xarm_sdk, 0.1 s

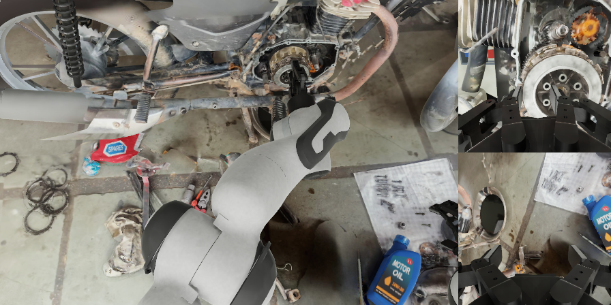R 291 -459 437, 55 10 -83, -75 -38 -55, 85. L 747 -170 447, 100 5 -1, -1 -1 -100, 36. Camera 79 53 1233, 46 -3 -89, -3 -100 2
right.set_servo_cartesian([290.7, -459.5, 436.8, -146.6, -7.8, -68.3])
right.set_gripper_position(849)
left.set_servo_cartesian([746.8, -169.8, 447.2, -90.4, -0.5, -87.4])
left.set_gripper_position(362)

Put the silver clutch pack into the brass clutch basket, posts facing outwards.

right.set_servo_cartesian([290.7, -459.5, 436.8, -146.6, -7.7, -68.3])
left.set_servo_cartesian([762.0, -177.1, 444.2, -90.1, -0.1, -87.6])
left.set_gripper_position(3)
